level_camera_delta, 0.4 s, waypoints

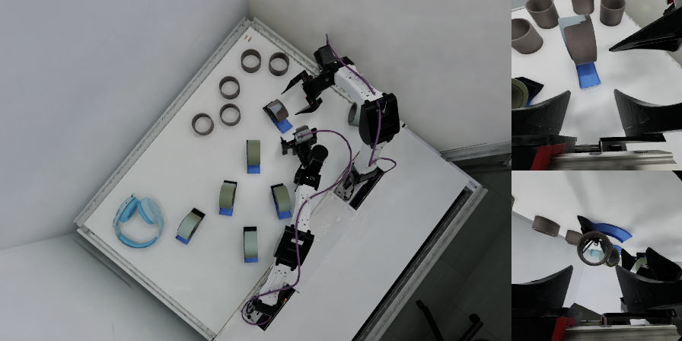R 147 1075 341, -64 74 -22, 57 27 -77, 91. L 156 1132 227, -36 34 87, 92 -1 39, 91. Camera 1184, 1 100 7, 100 -1 0

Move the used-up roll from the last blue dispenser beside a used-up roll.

R490513495499499500501 L492507508500499500501
